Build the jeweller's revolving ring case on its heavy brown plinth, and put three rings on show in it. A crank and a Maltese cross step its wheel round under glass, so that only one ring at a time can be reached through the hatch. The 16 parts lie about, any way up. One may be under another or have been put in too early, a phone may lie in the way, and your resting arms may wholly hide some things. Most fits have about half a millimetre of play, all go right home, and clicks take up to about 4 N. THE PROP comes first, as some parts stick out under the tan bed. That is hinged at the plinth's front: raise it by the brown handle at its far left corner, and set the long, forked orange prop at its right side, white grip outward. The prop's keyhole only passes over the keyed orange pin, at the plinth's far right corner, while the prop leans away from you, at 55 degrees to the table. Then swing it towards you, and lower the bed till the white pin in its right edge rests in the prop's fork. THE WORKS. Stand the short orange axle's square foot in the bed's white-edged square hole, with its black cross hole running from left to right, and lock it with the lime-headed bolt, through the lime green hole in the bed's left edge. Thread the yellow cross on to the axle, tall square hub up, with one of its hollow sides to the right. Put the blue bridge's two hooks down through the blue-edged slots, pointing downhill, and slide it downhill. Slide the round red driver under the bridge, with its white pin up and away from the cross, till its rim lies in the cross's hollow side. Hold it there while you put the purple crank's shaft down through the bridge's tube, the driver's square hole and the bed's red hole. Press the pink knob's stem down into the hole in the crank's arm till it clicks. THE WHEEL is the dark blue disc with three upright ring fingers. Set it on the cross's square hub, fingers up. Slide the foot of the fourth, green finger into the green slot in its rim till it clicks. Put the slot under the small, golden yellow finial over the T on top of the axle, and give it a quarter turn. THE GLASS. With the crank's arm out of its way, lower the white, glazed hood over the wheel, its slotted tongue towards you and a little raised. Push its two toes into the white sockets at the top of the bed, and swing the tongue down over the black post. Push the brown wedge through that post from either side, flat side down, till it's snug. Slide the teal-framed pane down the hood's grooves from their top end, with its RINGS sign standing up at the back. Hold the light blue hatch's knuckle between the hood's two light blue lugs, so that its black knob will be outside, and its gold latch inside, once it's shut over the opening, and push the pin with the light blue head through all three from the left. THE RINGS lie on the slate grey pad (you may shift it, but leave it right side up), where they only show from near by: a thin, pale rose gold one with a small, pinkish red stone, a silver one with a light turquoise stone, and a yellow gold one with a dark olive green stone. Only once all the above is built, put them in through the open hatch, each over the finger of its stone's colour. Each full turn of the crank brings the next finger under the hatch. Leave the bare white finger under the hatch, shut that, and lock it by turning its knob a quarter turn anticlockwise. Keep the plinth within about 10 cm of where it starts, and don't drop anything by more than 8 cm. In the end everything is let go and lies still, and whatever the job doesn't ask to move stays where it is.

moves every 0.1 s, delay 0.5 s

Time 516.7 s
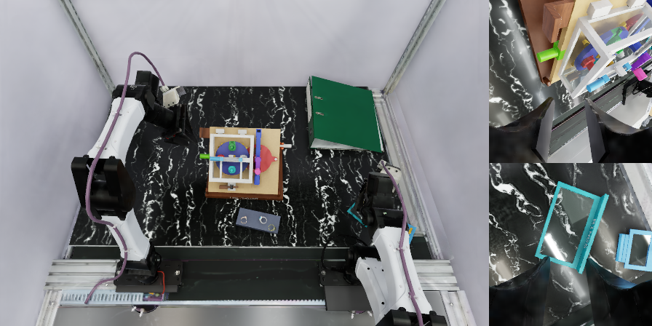C559 R599722342540571557587490452040 L460691386560577521580441487036

R511507499504510502500 L497504488493499499500
R511507498503509501500 L498504489493500499500
R511507498503509501500 L499504491495500499500
R511507498503509502500 L500504494497500500500
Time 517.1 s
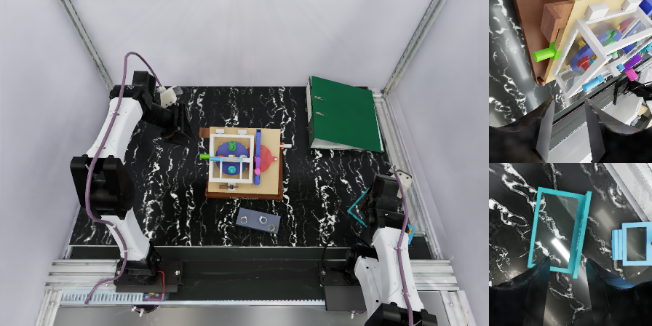C559 R603724341546571554579496439040 L460690386563575521578438490036

R508506499502507501500 L500504497
R506504499502505501500
R503503500501503500500
R503503500 L500499502
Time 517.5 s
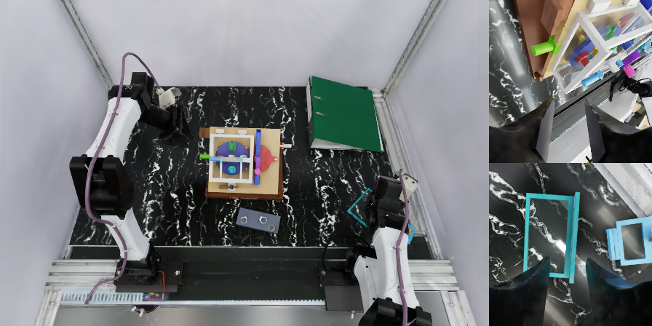C559 R606726340549570552574499433040 L459690384564575518577436494036

R503503500 L500499502
R503503500 L500499502
R502503499 L500499502
R502501499 L500499502
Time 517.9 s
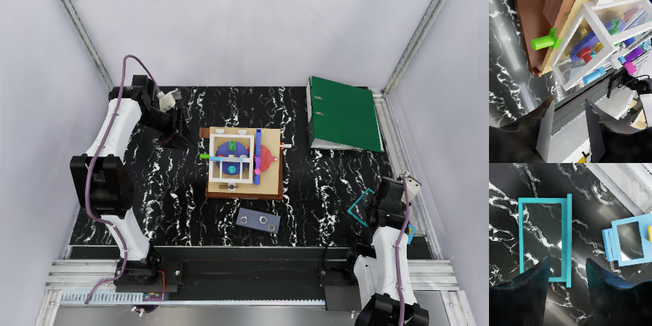C559 R608727340551570550570500429040 L459692382564575516576436496036

R502499499 L500499502
R502499499 L500499502
R502499499
hold
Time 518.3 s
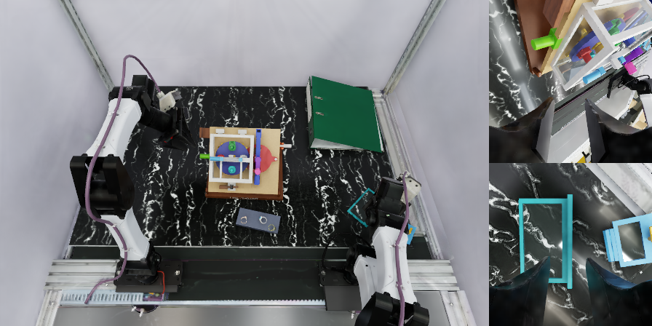C559 R608727340551570550570501428040 L459692382564575516576436496036

hold
hold
hold
hold
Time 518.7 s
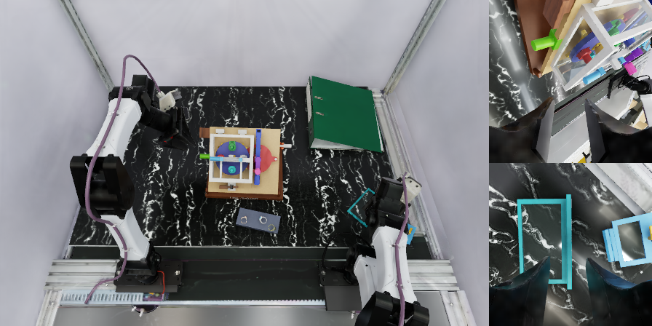C559 R608728340551570550569501428040 L459692383564575516576436496036

R503508502
R505514505
R505515505
R503514506
R503510509501497500500
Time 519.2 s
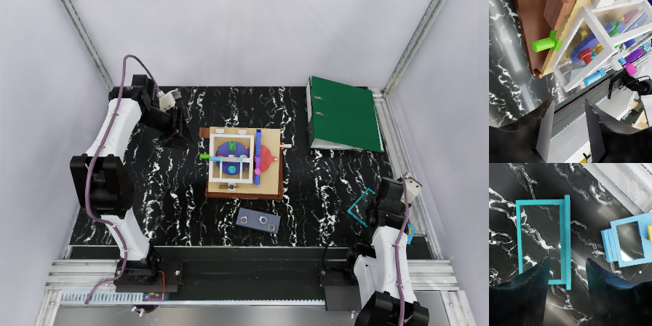C559 R608728340552570549569501427040 L459692383564575516577436495036

R502506509502497500500
R502506509502497500500
R500507509501496500500
R499507507501496500500
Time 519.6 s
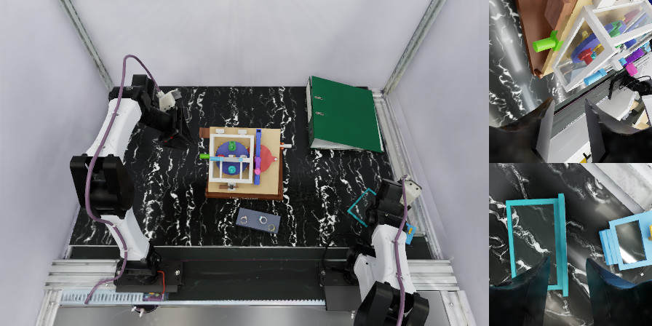C559 R610732339553571547567499425040 L459692383564575516577436495036

R499507507501496501500
R500507507501496501500
R500505507502496501500
R499505507501496500500
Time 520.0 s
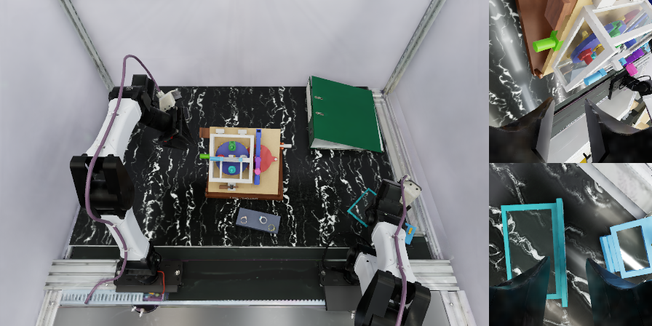C559 R611734341554570547566499425040 L459692383564575516577436495036

R498505506501496500500
R497503506501496500500
R497502505501496501500
R496501504501497501500
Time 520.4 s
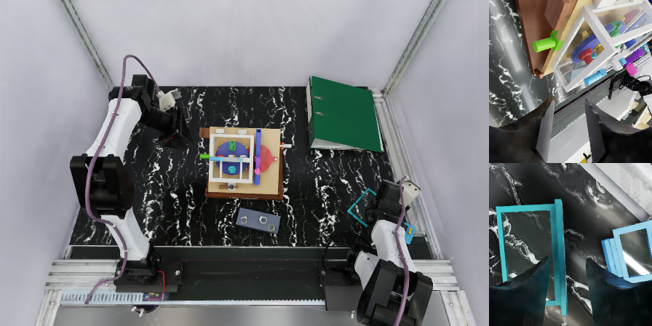C559 R612737341554571546566499425040 L459692383564575516577436495036

R496501504500497501500
R496501503500497501500
R496501503500497501500
R496500503500497501500
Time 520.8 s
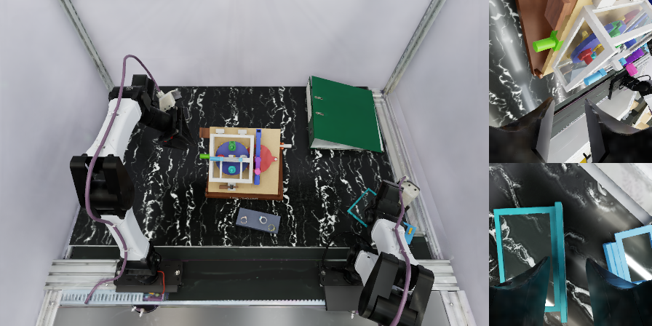C559 R612738342554570547566499425040 L459692383564575516577436495036

R497500503500497501500
R497500502
R498500501
hold
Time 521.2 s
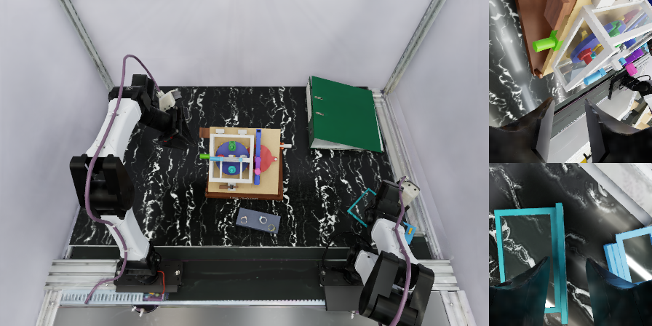C559 R613738342553570547567499425040 L459692383564575517577436495036

hold
hold
R501499500500500500460
R501499500500500500460
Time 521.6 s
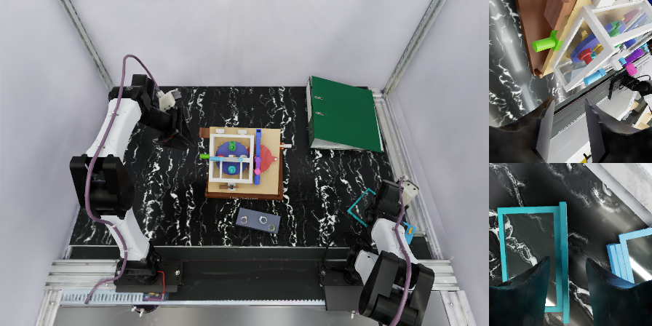C559 R612738343552571548568500427040 L459692383564575517577436495036

R500499500500500500473
R500499500500500499495
R500500500500500499495
R501500499500501499495
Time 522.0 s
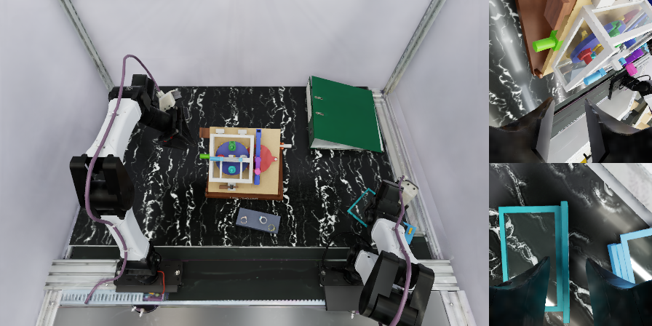C559 R612738343551571548568500427034 L459692383564575517577436495036

R502495498
R502490498500501500495
R502478498
R502466499
R502470501
R501483498
R499499494497500502495
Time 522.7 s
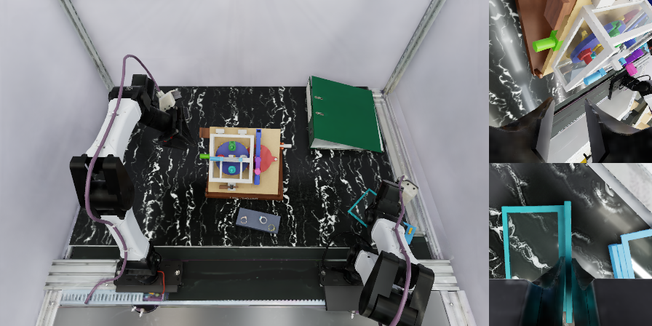C559 R611738343551571549569500427007 L459692383564575517577436495036

R498504493496501502495
R499502496497501502495
R500501498
hold
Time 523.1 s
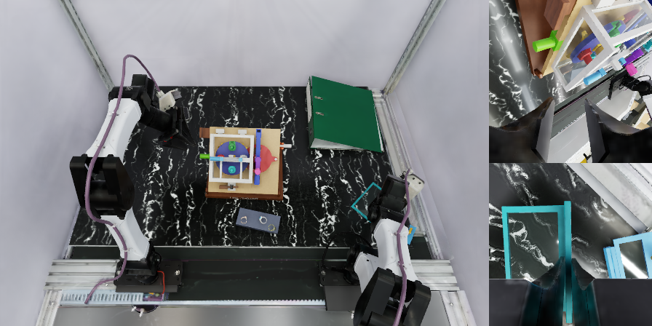C559 R612729344552568551569501428007 L459692383564575517577436495036

R502497502
R502496503
R502496503
R501498501
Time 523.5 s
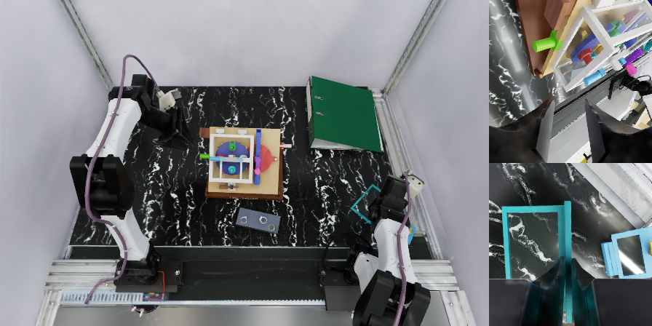C559 R611730342551571549569500428007 L459692383564575517577436495036

hold
hold
hold
hold
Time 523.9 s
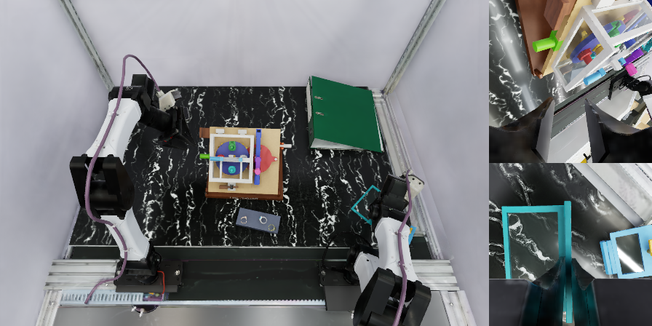C559 R612730342551571548569499428007 L459692383564575517577436495036

R495484514500492499495
R492469527498484498495
R486456539498477496495
R481454544497472495495
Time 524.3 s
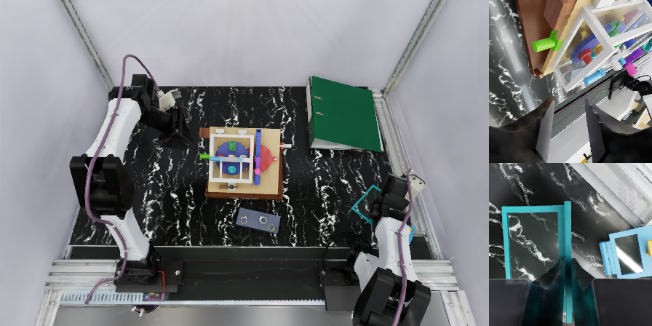C559 R612730342551571548569499427007 L459692383564575517577436495036

R475463540494470495495
R473468535493470495495
R471469535493470494495
R469470535494470494495
R466471535495470493495
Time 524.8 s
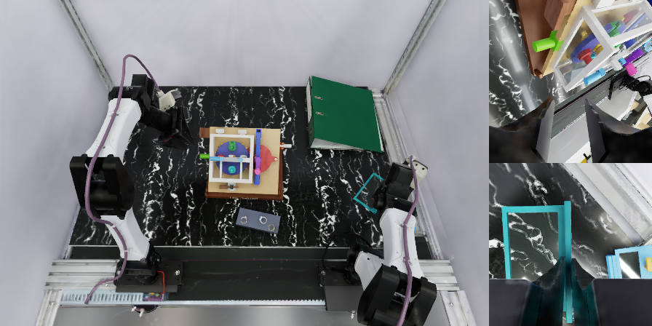C559 R611719351547569555576500435007 L459692383564575517577436495036

R465473535496470493495
R464476531496471493495
R465479529497472493495
R470485522497477494495
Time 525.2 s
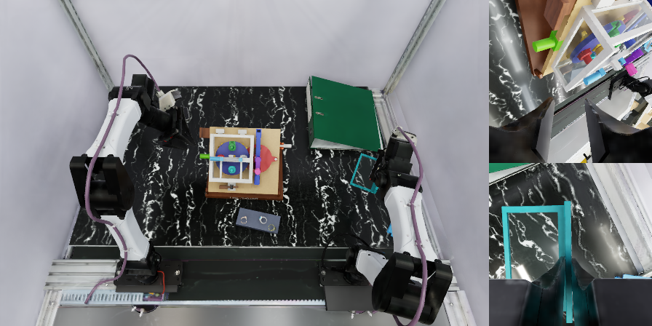C559 R604705366533569565592493461007 L459692383564575517577436495036

R469487521498478494495
R468486522498477494495
R470487520499479494495
R467486522500478494495
